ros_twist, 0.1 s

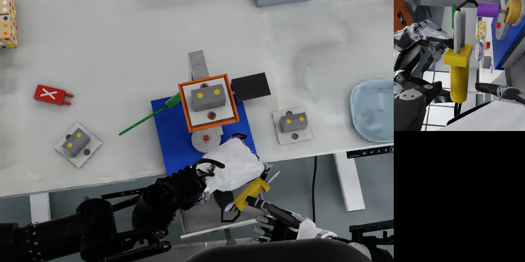R 269 -69 131, 65 76 6, 8 1 -100, 40, tips -15 114 193, -15 180 201, -26 128 150, -48 134 144, -69 139 137. L 284 -71 139, -41 -40 -82, 67 -74 3, 68, tips 57 112 194, 58 200 201, 60 136 146, 80 139 136, 101 145 128. Camera 95 35 1181, 29 -1 -96, -5 -100 0

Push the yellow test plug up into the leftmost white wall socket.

right_twist: {linear: {x: 0.000, y: 0.000, z: 0.000}, angular: {x: 0.00, y: 0.00, z: 0.00}}
right_gripper: {position: 0.039}
right_thumb: {thumb_x: 0.000, thumb_y: 0.000, thumb_z: 0.000}
right_index: {index_x: 0.000, index_y: 0.000, index_z: 0.000}
right_middle: {middle_x: 0.000, middle_y: 0.000, middle_z: 0.000}
right_ring: {ring_x: 0.000, ring_y: 0.000, ring_z: 0.000}
right_little: {little_x: 0.000, little_y: 0.000, little_z: 0.000}
left_twist: {linear: {x: 0.000, y: 0.000, z: 0.000}, angular: {x: 0.00, y: 0.00, z: 0.00}}
left_gripper: {position: 0.051}
left_thumb: {thumb_x: 0.000, thumb_y: 0.000, thumb_z: 0.000}
left_index: {index_x: 0.000, index_y: 0.000, index_z: 0.000}
left_middle: {middle_x: 0.000, middle_y: 0.000, middle_z: 0.000}
left_ring: {ring_x: 0.000, ring_y: 0.000, ring_z: 0.000}
left_little: {little_x: 0.000, little_y: 0.000, little_z: 0.000}
